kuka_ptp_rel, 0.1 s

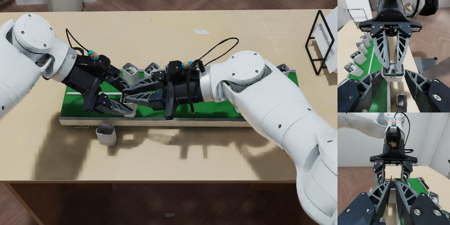R joints -29 -79 16 -34 51 -13 61, 533 121 172, 3 97 -24, 100 -3 0, 7. L joints 22 -58 -18 -42 -29 -4 -78, 532 131 140, -4 -72 -69, -100 5 0, 42. Camera 3 -3 869, 57 4 -82, 4 -100 -2

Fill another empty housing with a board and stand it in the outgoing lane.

R: PTP_REL {A1 -0.05, A2 -0.61, A3 -0.04, A4 1.20, A5 0.04, A6 -0.59, A7 0.41}
R: GRIP(7.1)
L: GRIP(0.0)
